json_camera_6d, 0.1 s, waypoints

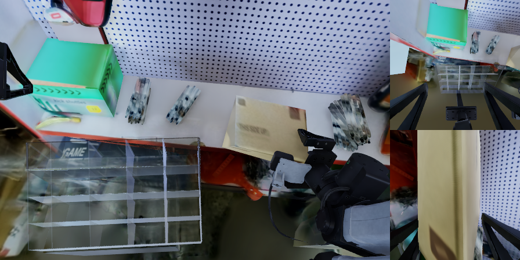R 259 49 570, -14 -53 84, 13 -85 -52, 98. L -291 -60 309, -3 7 100, 100 -5 4, 98. Camera 550, 2 -52 -86
{"right": {"position": [0.259, 0.049, 0.570], "rotation": [-0.981, -0.042, -0.187, 0.135, -0.846, -0.516], "gripper": 0.098}, "left": {"position": [-0.291, -0.060, 0.309], "rotation": [-0.050, -0.996, 0.073, 0.998, -0.048, 0.036], "gripper": 0.098}}

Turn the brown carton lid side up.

{"right": {"position": [0.261, 0.052, 0.571], "rotation": [-0.982, -0.063, -0.179, 0.146, -0.853, -0.501], "gripper": 0.098}, "left": {"position": [-0.291, -0.060, 0.309], "rotation": [-0.050, -0.996, 0.072, 0.998, -0.048, 0.036], "gripper": 0.098}}
